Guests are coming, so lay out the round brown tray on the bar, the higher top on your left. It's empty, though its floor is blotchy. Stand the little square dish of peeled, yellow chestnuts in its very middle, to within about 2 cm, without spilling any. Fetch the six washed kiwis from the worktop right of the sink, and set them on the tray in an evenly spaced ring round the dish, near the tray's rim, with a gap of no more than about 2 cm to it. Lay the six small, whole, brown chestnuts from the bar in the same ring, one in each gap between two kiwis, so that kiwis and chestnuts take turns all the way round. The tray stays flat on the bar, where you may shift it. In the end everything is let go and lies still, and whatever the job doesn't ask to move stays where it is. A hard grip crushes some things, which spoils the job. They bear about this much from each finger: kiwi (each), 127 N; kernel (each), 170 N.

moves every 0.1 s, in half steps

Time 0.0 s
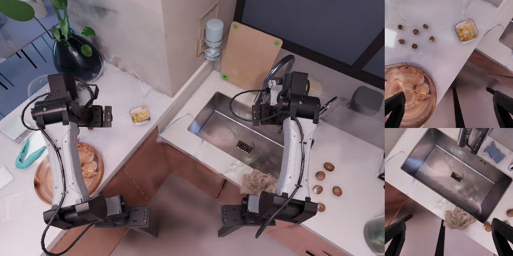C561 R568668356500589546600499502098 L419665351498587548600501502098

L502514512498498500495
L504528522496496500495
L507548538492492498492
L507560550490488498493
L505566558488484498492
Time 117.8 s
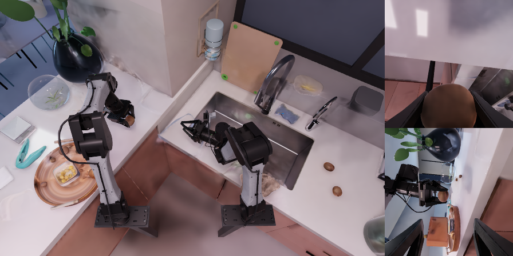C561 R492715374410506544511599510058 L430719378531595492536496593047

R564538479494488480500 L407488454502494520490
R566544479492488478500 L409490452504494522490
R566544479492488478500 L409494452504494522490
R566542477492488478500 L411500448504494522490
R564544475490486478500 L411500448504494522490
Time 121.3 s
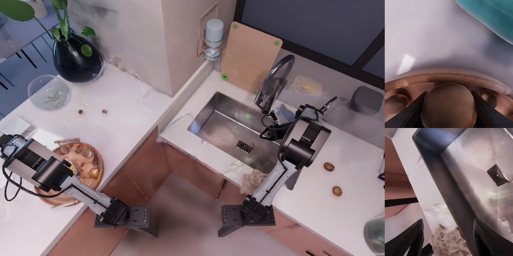C561 R587734372444581519580546539058 L341738329480598504505497600047

R543528439478486492500 L492516486496498504490
R545530439478488492505 L494516484494498504490
R543530439478488492505 L496516484494498502490
R543530439478488494500 L496514486496498502514
R543530441478486494500 L496508490496498502514
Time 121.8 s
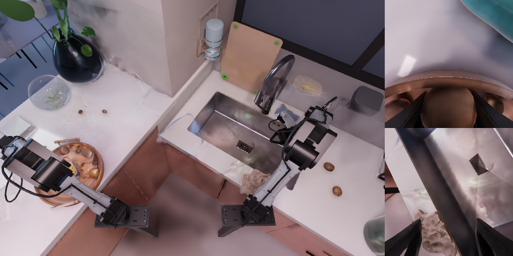C561 R600737369455588517583534544062 L340739328479598503505498600053

R543532443478486494500 L500494494498500502513
R539532441478486494500 L504484498
R539532439480488494500 L510468500
R539532441480488494500 L514454500
R543532445482488494500 L518430506
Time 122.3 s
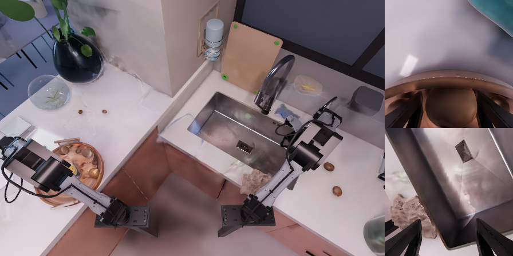C561 R613740365466593513584524548062 L341739326480598501504500600059

R545534449482488494500 L520406514
R547536449484488492500 L521396542506506508500
R549538447484488492500 L527402564506512512500
R543536449484488494500 L533418571506514510500
R545538451484488494500 L533438577506514510500
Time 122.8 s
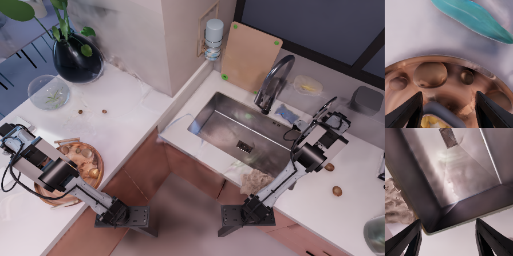C561 R626742362478597512584512553062 L345728335477597503513500599059

R545538453484488494500 L529446579506514512500
R541538453484490496500 L523450580508512512500
R543540451484490496500 L522454588510514514496
R543542451486490496500 L518458590510516516500
R539542451486490498500 L518468588510516516500
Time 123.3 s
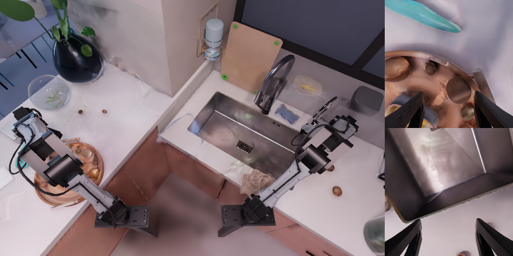C561 R639745359490599511582502557062 L351724350473596508526499597056

R541544453486490498500 L516474594510518516500
R543544453486490498500 L514480596512518516500
R539544455486490498500 L510484594510518516500
R537546455484490500500 L512486594510520514500
R535548455484490500500 L510484596510520516500
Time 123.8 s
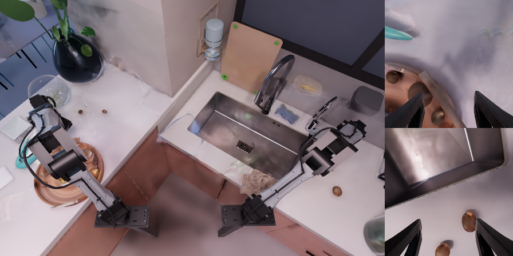C561 R652748357500599511579493561062 L355724365467593515538498592056

R537550457486490500500 L512484600510522516495
R535552453486492502500 L514484600510524516495
R537552455486492502500 L516486600510524516500
R537554457486492502500 L516488600510522516500
R533556457486492502500 L516490600510522514500
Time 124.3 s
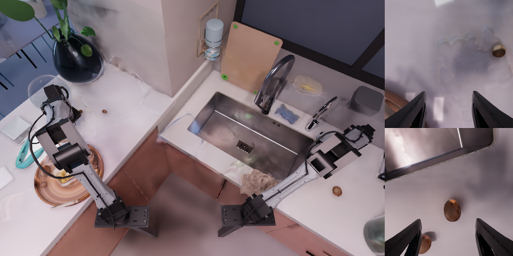C561 R665752354509599512576486564062 L359725382464590523552499586052

R527558457486494504500 L516490596510520514500
R511554460486496508500 L509488572508514510500
R505552464486496510500 L509490562508512510500
R499550464486496512500 L507490558508510508500
R497548466488498514500 L509492558508510508500
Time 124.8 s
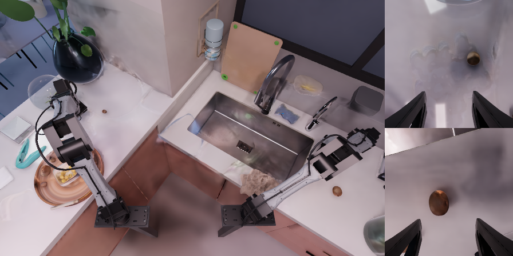C561 R674755353514598512573481566062 L361727393462588528559500581052

R491550462486500516500 L511490556508510508500
R481548462486500516500 L509488542508508506500
R473548462486500518500 L507486538508506506500
R471548463484500520500 L505486536508504506500
R475548462486500520500 L507488538506504504500
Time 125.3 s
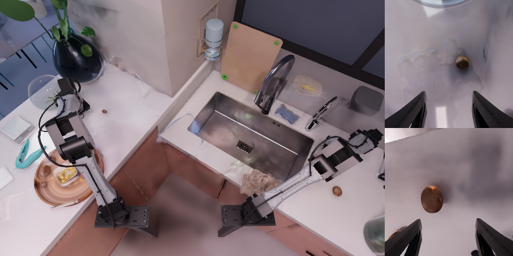C561 R677756353516598513572480566062 L363729397461587530561500579052

R475550462486500520500 L509490538506506504500
R471550461484502522500 L509490538506506504500
R469548461484502522500 L509490532506506504500
R467546463484502522500 L507488530506504504500
R461546461484502522500 L504484526506504504500
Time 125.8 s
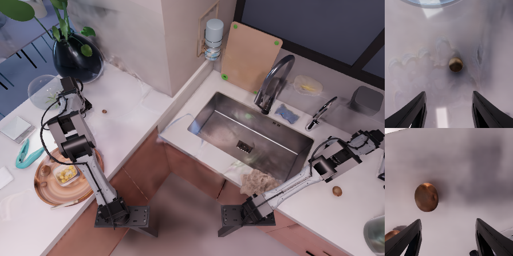C561 R680757353516598513572479566062 L363730399461587530563501578052

R461544461484502522500 L504482524506502504500
R461544463486502520500 L502482524506502504500
R461544463486502520500 L504482524508502502500
R461544463486502520500 L504486520506502502500
R461544465486500520500 L504492510
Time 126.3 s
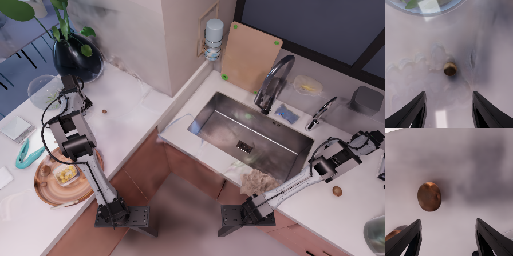C561 R679759351514598511573482566062 L364728402460586533563500577051

R463538471488500518500 L502496504
R472522481492500514500
R484506492496500506500
R496496500
R502494502
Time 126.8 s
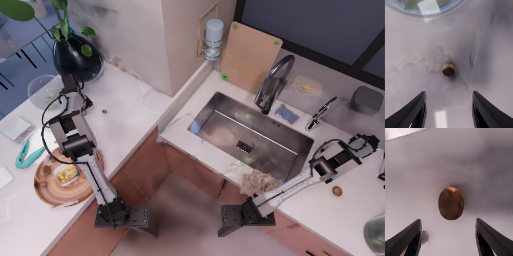C561 R674764348506600506574492567062 L364728402460585533564500577051

R504490504
R504490506
R506490504
R504490504
R504490504
R504492504
R506490506
R506490506
R508490506
R508504506 L494512506
R508518506 L488524510
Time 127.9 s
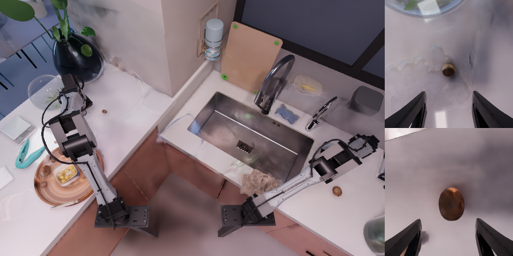C561 R674764348507600506574491567062 L364728403460585533564500577051

R508534506 L480540516
R506548504 L478550516
R502554502 L482546512
R498564500 L482536510
R494566498496500506500 L480526508
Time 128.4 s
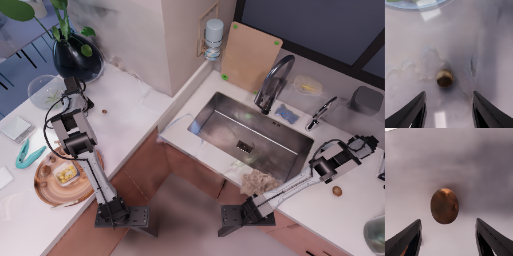C561 R676767349509599507574488567062 L362736406460586533563500577051

R496560500 L480520510
R498546500 L484518506
R500542500 L486520502
R498542500 L488522502
R498546498 L486522502
